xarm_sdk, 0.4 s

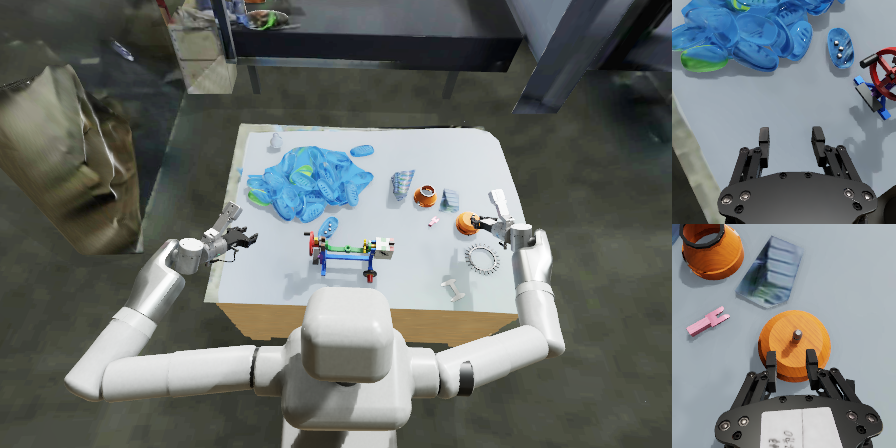R 590 -500 117, 71 16 -69, 22 -97 1, 26. L 436 314 237, 66 -38 -64, -50 -87 0, 39. Camera -122 19 1243, 51 1 -86, 3 -100 1
right.set_servo_cartesian([590.3, -499.6, 116.9, 179.2, -46.4, 13.6])
right.set_gripper_position(320)
left.set_servo_cartesian([436.4, 314.1, 236.9, 180.0, -50.1, -30.0])
left.set_gripper_position(481)

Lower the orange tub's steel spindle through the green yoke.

right.set_servo_cartesian([590.6, -507.8, 113.7, 179.8, -45.9, 11.2])
right.set_gripper_position(308)
left.set_servo_cartesian([436.5, 314.4, 236.6, 180.0, -50.1, -30.0])
left.set_gripper_position(482)
